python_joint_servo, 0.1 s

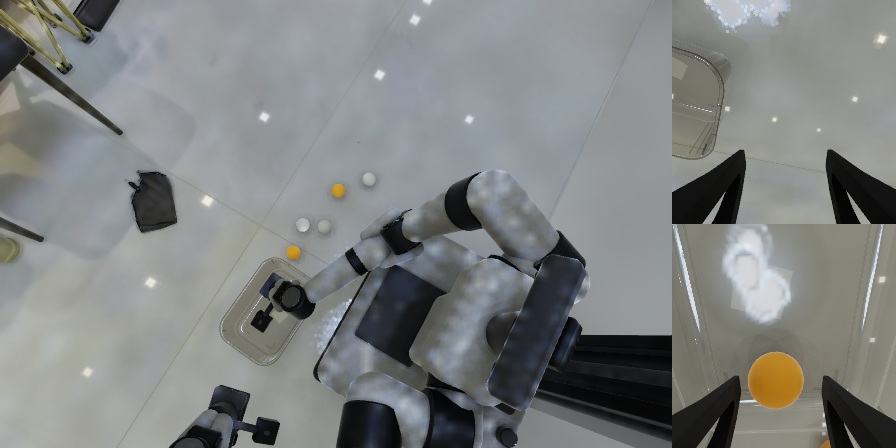R joints -15 -8 -65 -68 -47 64 -58, 370 107 49, 3 2 -100, 100 -6 2, 52. L joints -6 112 -13 -127 -41 -49 -36, 300 367 279, 0 1 -100, -26 96 1, 53. Camera 193 118 1239, 13 -21 -97, -86 -51 0
right.servo_j([-0.270, -0.134, -1.128, -1.185, -0.821, 1.112, -1.010])
right.gripper.move(0.052)
left.servo_j([-0.102, 1.959, -0.232, -2.217, -0.718, -0.857, -0.635])
left.gripper.move(0.053)

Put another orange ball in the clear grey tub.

right.servo_j([-0.380, -0.032, -1.210, -1.404, -0.781, 1.253, -1.115])
right.gripper.move(0.053)
